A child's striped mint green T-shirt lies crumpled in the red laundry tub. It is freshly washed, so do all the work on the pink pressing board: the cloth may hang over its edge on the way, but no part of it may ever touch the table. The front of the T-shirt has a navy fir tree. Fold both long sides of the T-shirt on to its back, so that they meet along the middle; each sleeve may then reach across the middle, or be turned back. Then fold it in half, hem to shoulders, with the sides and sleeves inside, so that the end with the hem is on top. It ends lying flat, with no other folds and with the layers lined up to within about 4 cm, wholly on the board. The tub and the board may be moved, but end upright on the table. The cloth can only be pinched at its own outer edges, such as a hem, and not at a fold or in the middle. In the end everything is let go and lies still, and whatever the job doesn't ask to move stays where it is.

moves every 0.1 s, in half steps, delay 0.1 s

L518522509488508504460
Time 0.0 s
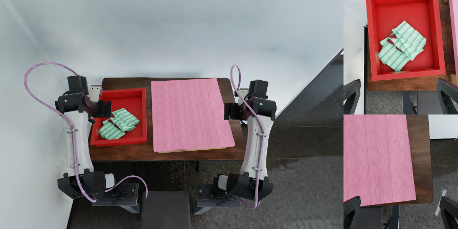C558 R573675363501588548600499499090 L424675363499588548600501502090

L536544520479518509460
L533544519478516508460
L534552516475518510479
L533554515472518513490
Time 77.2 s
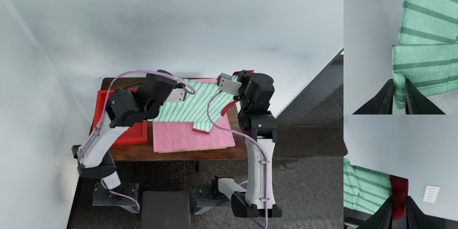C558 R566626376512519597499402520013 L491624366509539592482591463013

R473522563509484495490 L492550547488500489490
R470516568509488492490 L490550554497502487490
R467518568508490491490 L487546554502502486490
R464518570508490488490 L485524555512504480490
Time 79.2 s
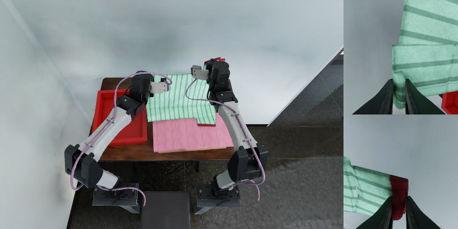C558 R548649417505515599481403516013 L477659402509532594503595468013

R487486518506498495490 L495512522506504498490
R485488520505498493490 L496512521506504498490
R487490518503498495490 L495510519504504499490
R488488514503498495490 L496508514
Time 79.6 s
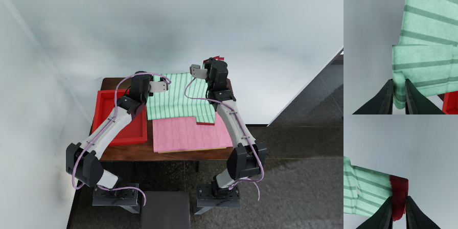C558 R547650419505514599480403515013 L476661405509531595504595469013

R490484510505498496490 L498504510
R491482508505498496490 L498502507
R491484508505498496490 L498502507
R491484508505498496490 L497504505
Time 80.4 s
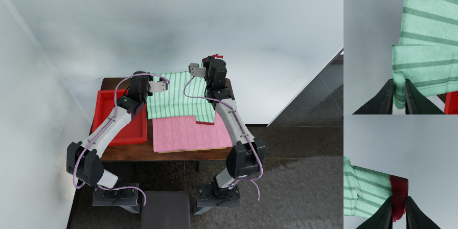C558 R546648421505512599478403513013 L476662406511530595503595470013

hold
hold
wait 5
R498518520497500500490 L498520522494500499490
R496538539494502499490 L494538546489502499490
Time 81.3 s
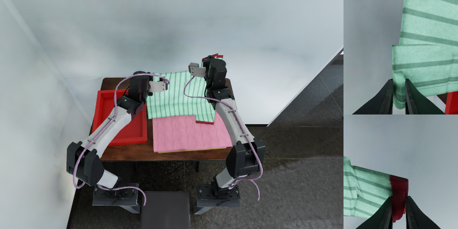C558 R546648421504512599478403512013 L475662406511530595503595470013

R494552553492504499490 L496550562486504498490
R494560556489506499490 L501546568486506496490
R495554555492508499490 L507532566487508493490
R496544549494508499490 L507524563488508492490
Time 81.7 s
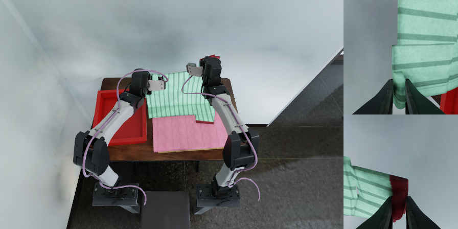C558 R544658431507518598476405519013 L473674417511539591502592460013

R497544551496508501490 L505530563487508493490
R499550552494508502490 L505542560484508493490
R499550552494508502490 L506546559482508494490
R496556549494508502490 L506550559482508494490
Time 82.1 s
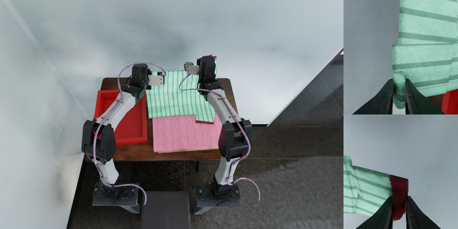C558 R543666440510521597476406523013 L472681428514545588503589454013

R496560547494508502490 L507554556485508494490
R497556541494506502490 L506550549485508494490
R496564534495506504490 L505558542488506494490
R498570527497508503490 L507564538491506495490
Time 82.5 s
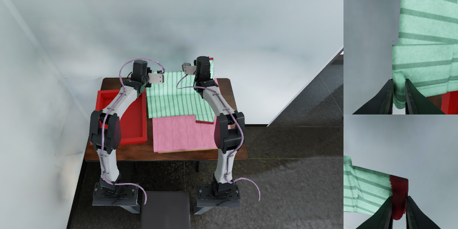C558 R542676447513524596476407527013 L471691437516552584503585447013

R497562518498506504490 L507554528495504497490
R497572503498508504490 L509556521
R500586487498508504490 L510558510
R503586469498510504490 L511558494
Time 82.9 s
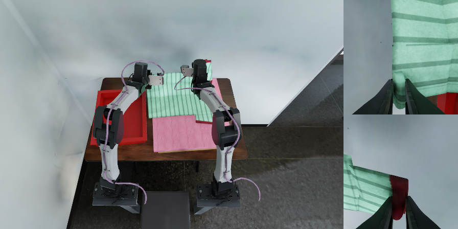C558 R541684448515523596477406526013 L471700440517553583504584445013

R506576457498510504490 L511558481
R507544458501510504490 L512538480500504497518
R508510462507508505490 L515514483502504496518
R511494447509510508490 L512464480505502496515
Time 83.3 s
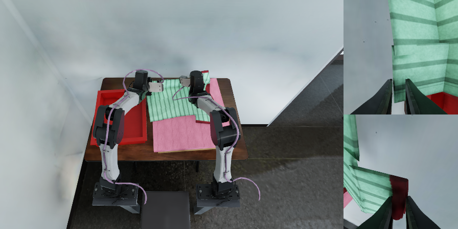C558 R541698443519527594476408532013 L470711437516556581503582443029

R514498428509514511490 L507428471506502495500
R513502430508514509490 L506416469506502495500
R512512432507514512490 L501404456503502495500
R515520429507516512490 L497410446498500494500
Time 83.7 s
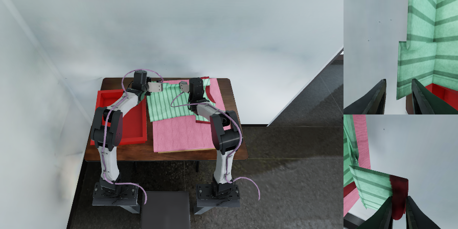C558 R541701434523526594480407530013 L470703434517553583504584446030

R517524432504516512490 L488430430491500492500
R515518442506514511490 L482446420487498490500
R513510459507512512490 L476464409483498488500
R514508466506510511490 L467478408480494488500
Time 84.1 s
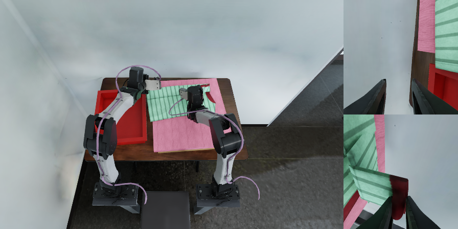C558 R542707426527526593484406531013 L467692425518554582507583444030

R512510470506508511490 L462484408477494488500
R512514470505506509490 L465484408479494486500
R511518468502506509490 L465484405477494485500
R509518470502506509490 L466486404477494485500
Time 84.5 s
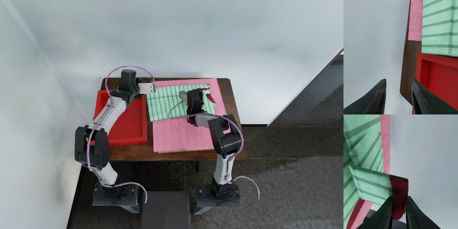C558 R543710423529526592488405530013 L460689412517559579513578439030

R507518471502506509490 L469488404477494485500
R510522471501506507490 L469490404477496485500
R509522472501504507490 L474494410477496485500
R510524474499504506490 L478496418479496486500
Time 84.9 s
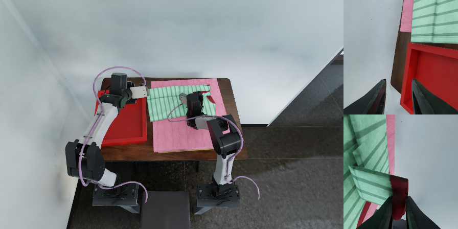C558 R543713420529525592490405529013 L453685401517563575520573434030

R510520477498504504522 L487502433481498489500
R508518481498504504522 L495506445482500491500
R504492466494504505518 L500508459485500491500
R498468450491502505500 L501508466487500490500
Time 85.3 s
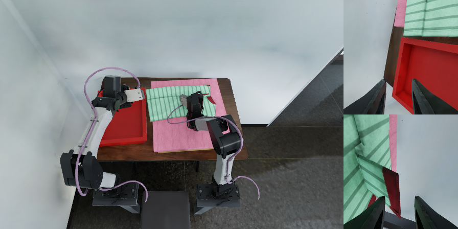C558 R543713419530525592492404528033 L451684394518567572524568431030

R499462447490502503500 L502504470491500492500
R503464443479502506500 L497502464490496488500
R509492441467502506500 L495500455488494482500
R512516439451502506500 L490498446486490476500
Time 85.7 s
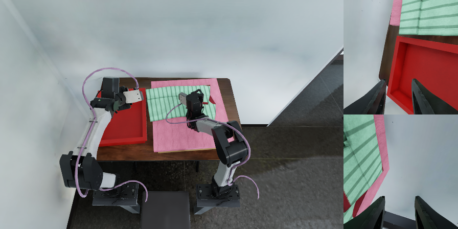C558 R541703413529528592495405530033 L449685392519568570528565429030

R511522437446500510500 L488498440483488473500
R510534436440498512500 L489502435481488469500
R510546430434496514500 L489506432479488468500
R514550428432496514500 L490508431477488468500
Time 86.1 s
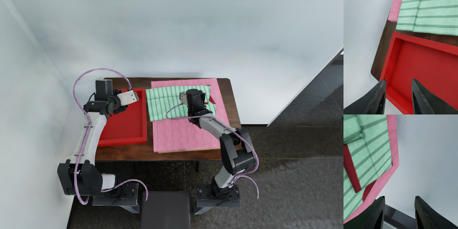C558 R541701408526546585499412548033 L445684385521570569541557429030

R515550423430498515500 L493508431477490468500
R519544418432498514500 L496506431478490466500
R516542415432498514500 L496508428477490465500
R517546412430498515500 L498508427477490465500
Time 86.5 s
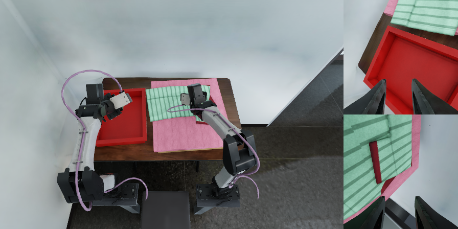C558 R542702402521567571504427568033 L440685378525571565554545429030

R515548411427498515500 L499506429477490465500
R514554409427498515500 L500508430477490465500
R513558405424498515500 L502506429477490465500
R512554400424498515500 L502506429477490462500
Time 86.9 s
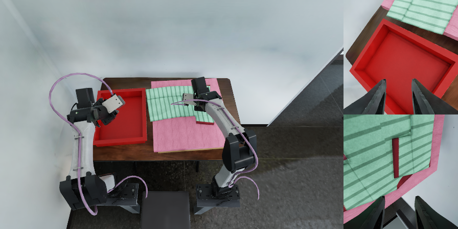C558 R543703396514583553507445583033 L436685370529573562566532432030

R511546402424498515500 L504506428477490462500
R508540414439498510500 L513506443482496471500
R508536414442498511500 L517504445483498473500
R508534414443498509500 L517502448486498473500
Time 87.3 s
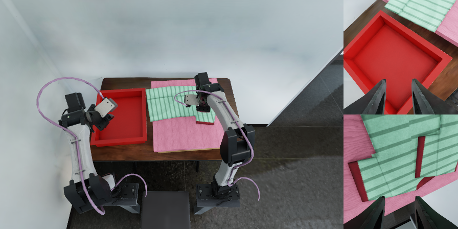C558 R544705391509594534509465593033 L433686364534573559573519435030

R510528420446498510500 L510500448486496473500
R509524428455498508500 L517500458488500479500
R506522428457498507500 L523500461489504480500
R505520432459498507500 L521498465491504482500
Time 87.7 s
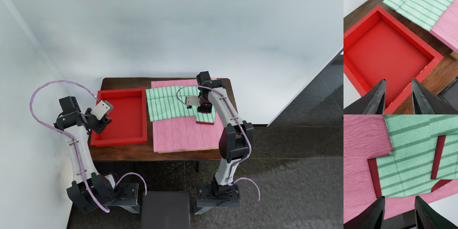C558 R544706387506597522510478597033 L431686360537573558578510438030

R505518437459498507500 L515496465491502482500
R507518435459498507500 L516496466492502481500
R509518434458498508500 L516494466492502481500
R507516435459498507500 L519494469493502482500
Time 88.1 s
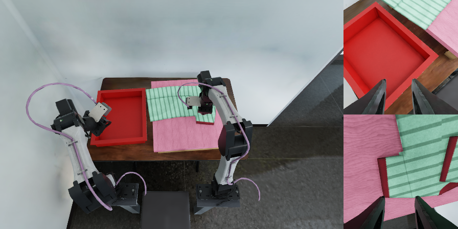C558 R544707385503599514509486599033 L430687357539573557580504440030

R505514439465498505500 L521494475494504487500
R503512443470498504500 L523492481496506488500
R503512446474500503500 L523492484497506490500
R504512451474500503500 L522492485497506490500
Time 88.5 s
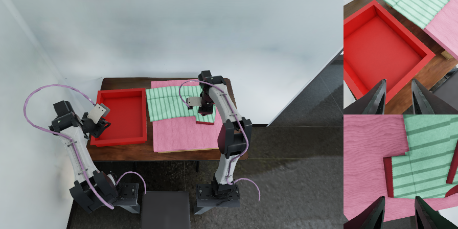C558 R545707384502600509509490599033 L430687356540573556580502440030

R504510451477500503500 L520492487498504491500
R505510455478500502500 L517492489499504493500
R504508463483500501500 L512492493
R505508471486500498500 L507492497
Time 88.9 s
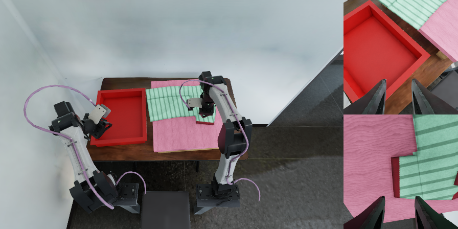C558 R545707380501600503509497600033 L432687354544572554579498439030

R504508479490500500500 L503492497
R503506487494500499500 L500494500
R502502496
hold
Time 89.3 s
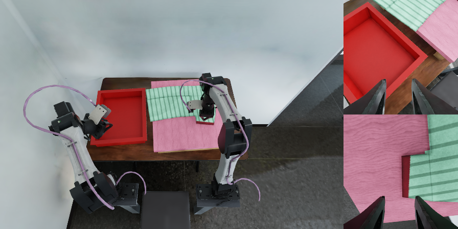C558 R545708377501600498509502600033 L433686354544571554579498438030

hold
R500498503
R501498504
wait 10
R498528507
R498554510
R499564506
